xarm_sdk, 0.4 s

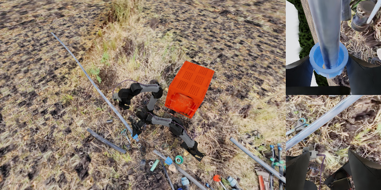R 230 -390 304, 44 -38 -81, -64 -77 2, 68. L 318 -176 134, 94 -5 -35, -34 7 -94, 52. Camera 557 176 1324, -42 -42 -81, -71 70 0
right.set_servo_cartesian([230.2, -389.7, 304.4, 178.9, -35.5, -38.9])
right.set_gripper_position(665)
left.set_servo_cartesian([317.9, -176.4, 134.2, -110.4, 2.7, -94.2])
left.set_gripper_position(509)

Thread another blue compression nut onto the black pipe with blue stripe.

right.set_servo_cartesian([230.0, -389.5, 304.2, 178.8, -35.4, -38.9])
right.set_gripper_position(668)
left.set_servo_cartesian([312.3, -211.0, 132.9, -110.0, 1.4, -93.7])
left.set_gripper_position(108)
